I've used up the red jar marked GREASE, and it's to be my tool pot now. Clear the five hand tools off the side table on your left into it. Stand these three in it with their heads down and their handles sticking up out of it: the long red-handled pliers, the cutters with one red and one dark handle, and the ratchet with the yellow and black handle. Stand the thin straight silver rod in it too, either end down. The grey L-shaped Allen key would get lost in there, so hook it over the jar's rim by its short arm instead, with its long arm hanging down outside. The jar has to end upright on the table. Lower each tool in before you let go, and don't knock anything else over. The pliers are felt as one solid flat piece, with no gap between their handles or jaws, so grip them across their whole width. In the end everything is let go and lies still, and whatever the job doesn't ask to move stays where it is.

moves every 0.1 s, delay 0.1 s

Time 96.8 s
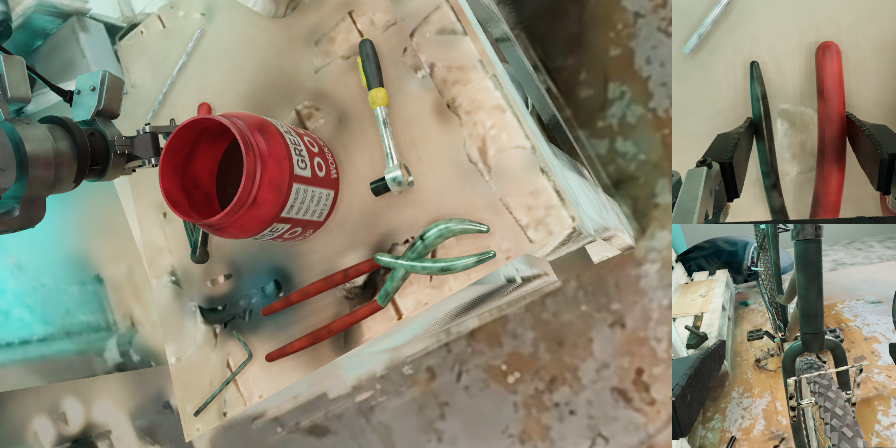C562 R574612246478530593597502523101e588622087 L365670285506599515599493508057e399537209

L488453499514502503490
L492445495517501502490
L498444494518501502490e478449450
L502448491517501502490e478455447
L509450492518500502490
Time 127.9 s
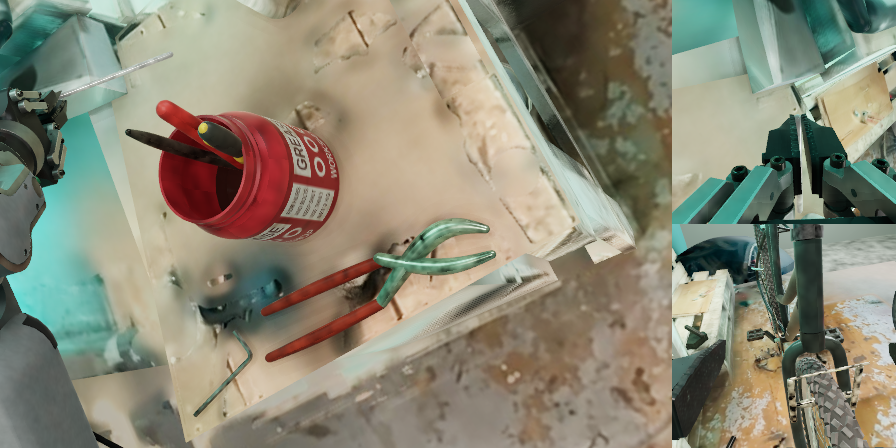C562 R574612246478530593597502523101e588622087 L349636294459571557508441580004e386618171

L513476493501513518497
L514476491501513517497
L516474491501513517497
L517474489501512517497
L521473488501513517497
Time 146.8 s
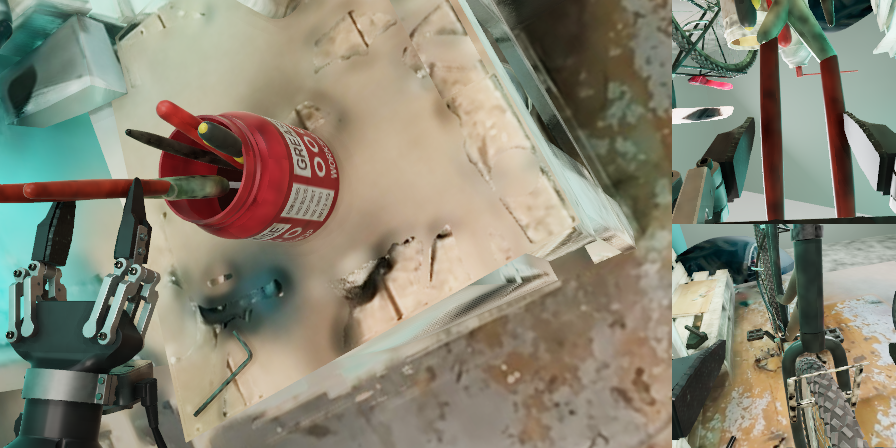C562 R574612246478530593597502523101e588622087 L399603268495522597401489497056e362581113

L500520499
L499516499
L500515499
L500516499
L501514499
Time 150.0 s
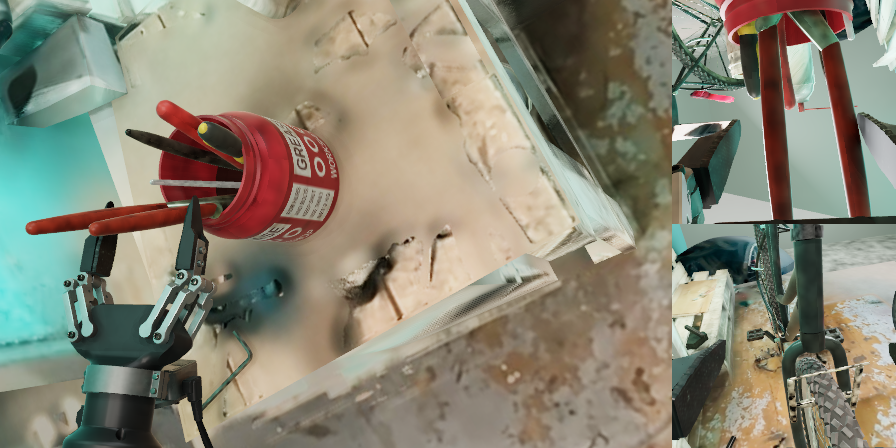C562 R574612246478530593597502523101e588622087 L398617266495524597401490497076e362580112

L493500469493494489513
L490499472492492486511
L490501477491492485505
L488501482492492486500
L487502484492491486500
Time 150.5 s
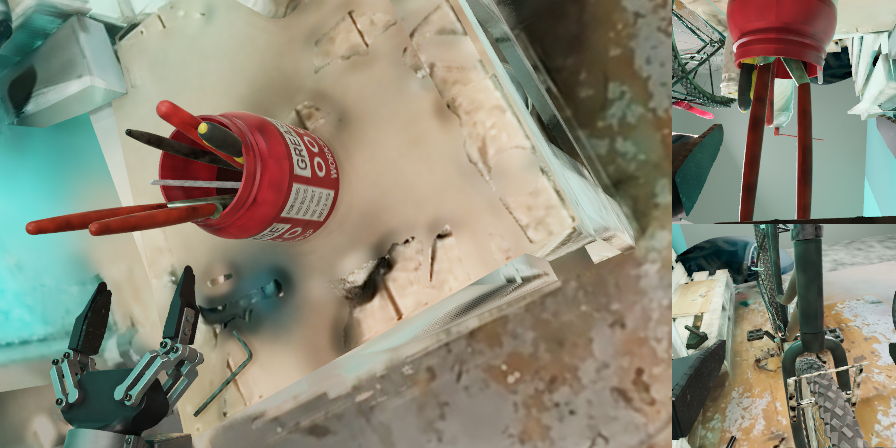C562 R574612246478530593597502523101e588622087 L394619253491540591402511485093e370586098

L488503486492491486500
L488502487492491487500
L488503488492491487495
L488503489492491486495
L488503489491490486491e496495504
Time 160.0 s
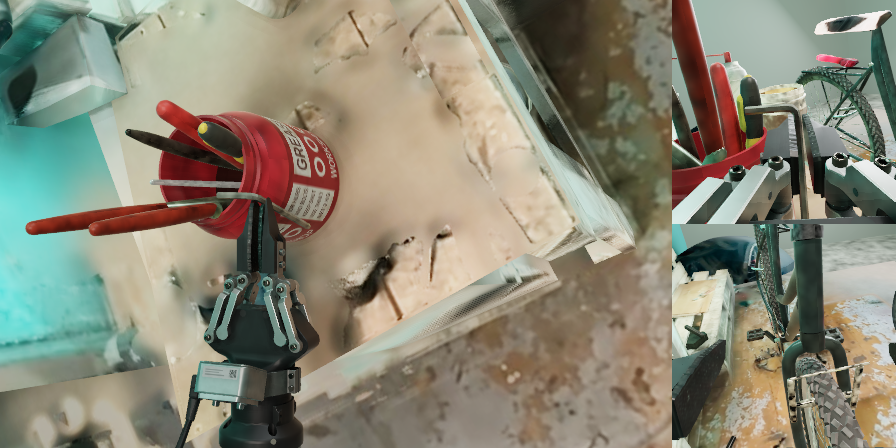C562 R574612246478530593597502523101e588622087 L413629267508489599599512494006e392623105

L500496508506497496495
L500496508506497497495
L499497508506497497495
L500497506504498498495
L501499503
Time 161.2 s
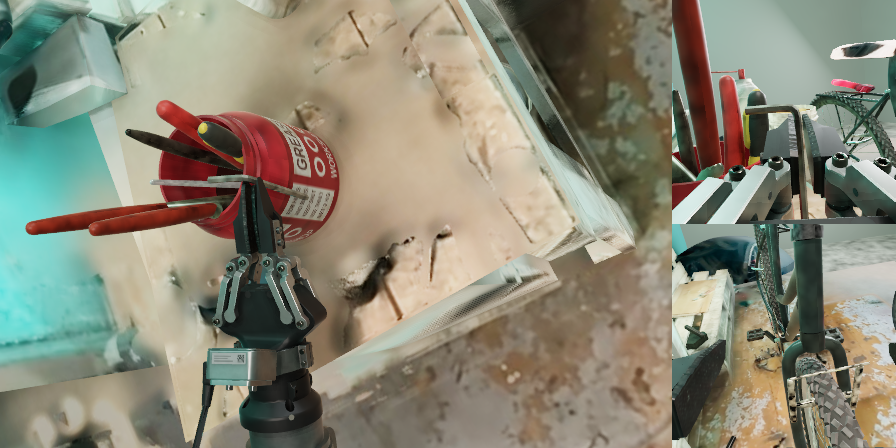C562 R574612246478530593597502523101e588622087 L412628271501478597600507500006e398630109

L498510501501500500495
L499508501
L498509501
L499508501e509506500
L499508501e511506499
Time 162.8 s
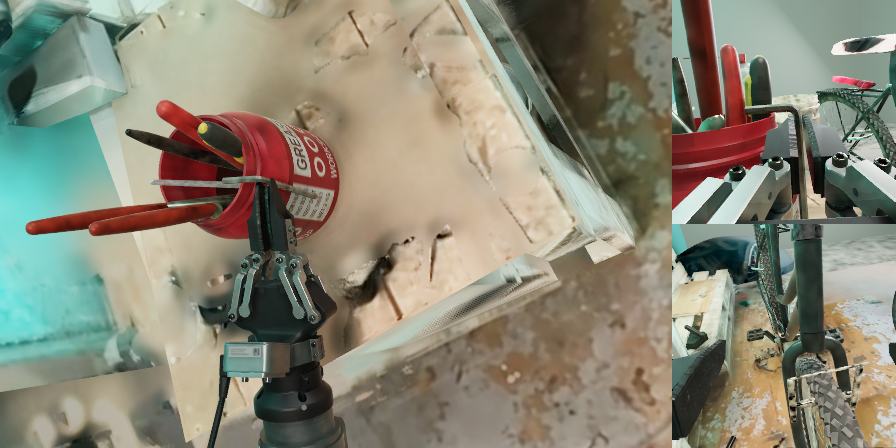C562 R574612246478530593597502523101e588622087 L410634271501477597600507500006e402633110

L499500500500500500506
hold
hold
hold
hold
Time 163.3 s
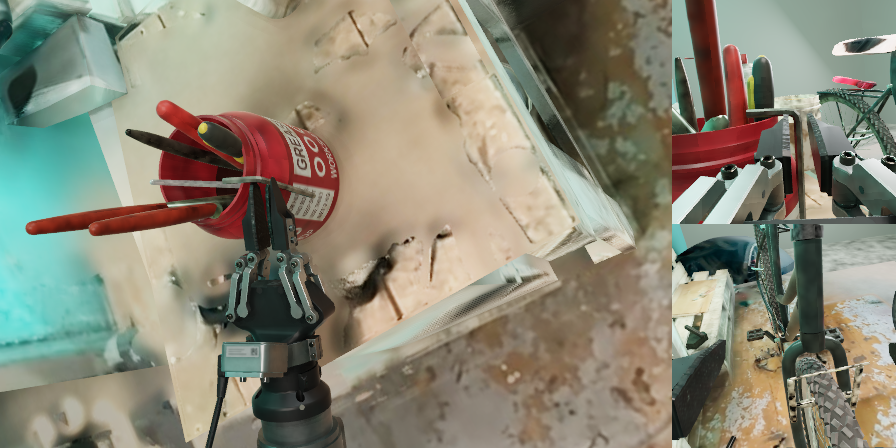C562 R574612246478530593597502523101e588622087 L410634271501477597600507500012e402632109

L500501495
L500502490
L501501479e509496479
L502499470e512494470
L502495465500499500529
L502492467500500500529
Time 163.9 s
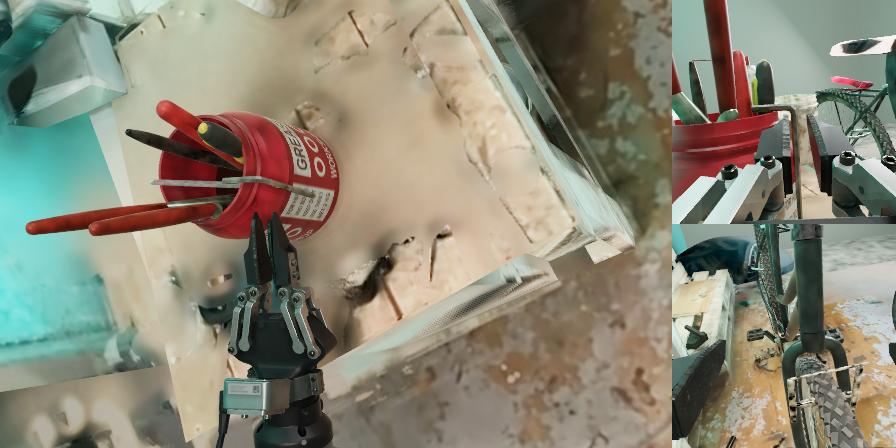C562 R574612246478530593597502523101e588622087 L411634262501477597600507500015e405630102

L502491473500500500521
L502492479500500500536e512492478
L502491483500500500531e514495481
L500492486500499499522
L500494489500499500506
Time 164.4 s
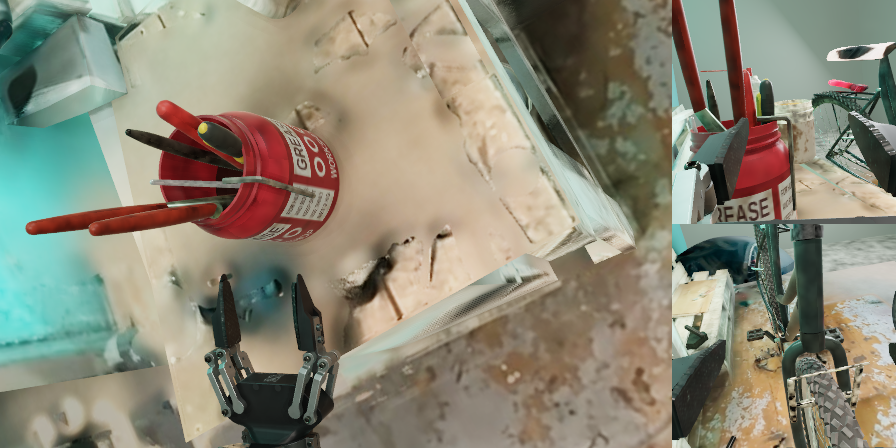C562 R574612246478530593597502523101e588622087 L412630251502477597600507500066e409625091

L501495491
L500496493
L500494492500500500511e511498490
L499493490500500500511e512497488
L498495493500500499508
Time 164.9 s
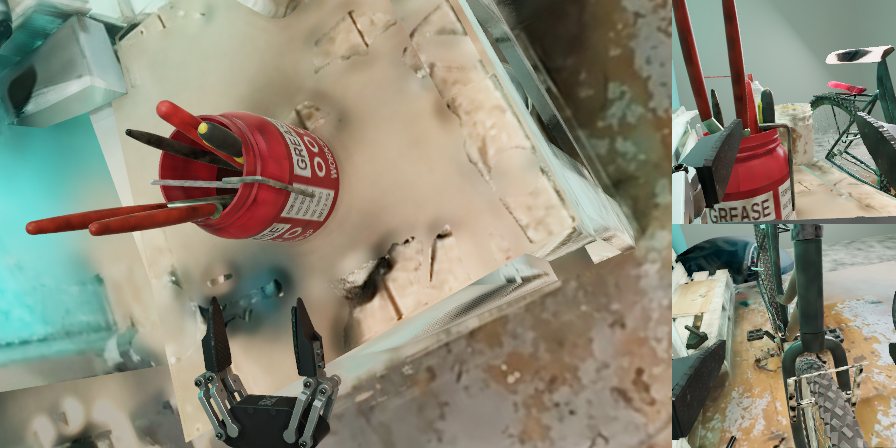C562 R574612246478530593597502523101e588622087 L412627247502477597600508500075e411623087

L499498497
hold
hold
hold
hold
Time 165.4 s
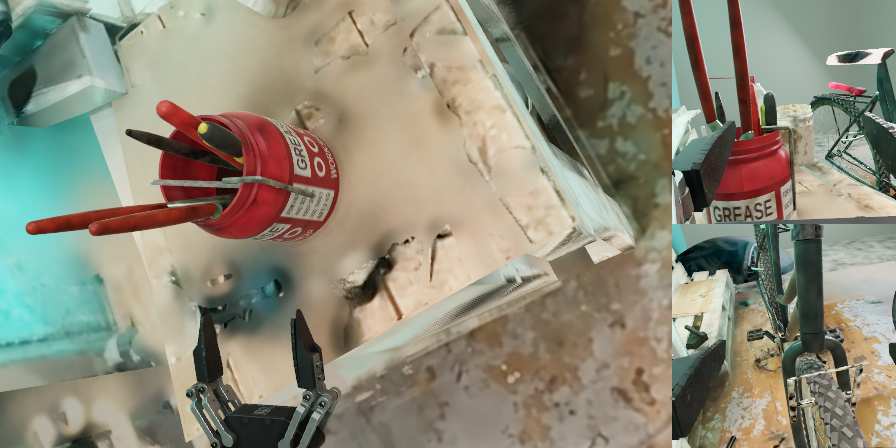C562 R574612246478530593597502523101e588622087 L412626246502477597600507500079e412622085

hold
hold
hold
hold
hold
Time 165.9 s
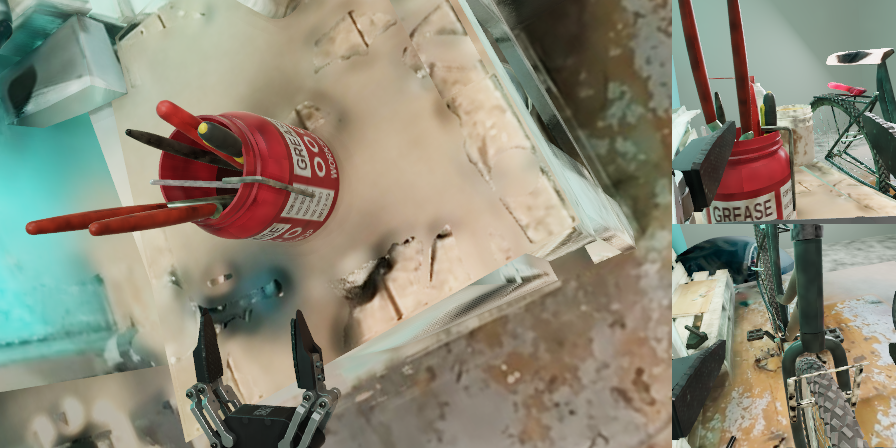C562 R574612246478530593597502523101e588622087 L412626246502477597600507500079e412622085

hold
hold
hold
hold
hold
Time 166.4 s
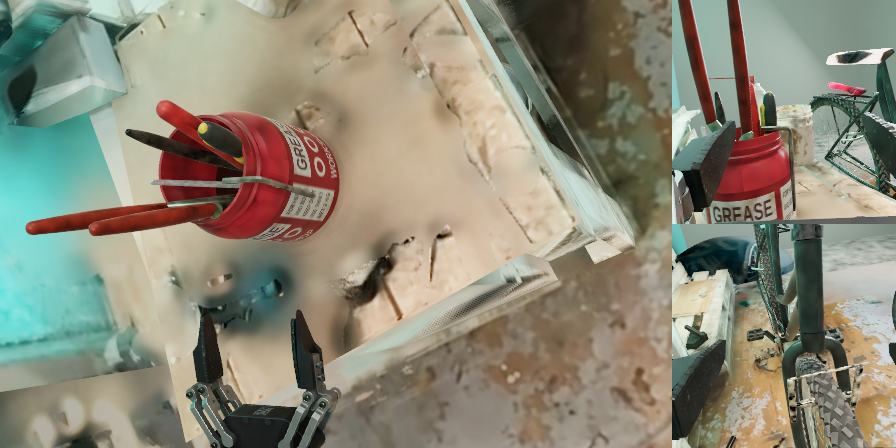C562 R574612246478530593597502523101e588622087 L412626246502477597600507500079e412622085

done
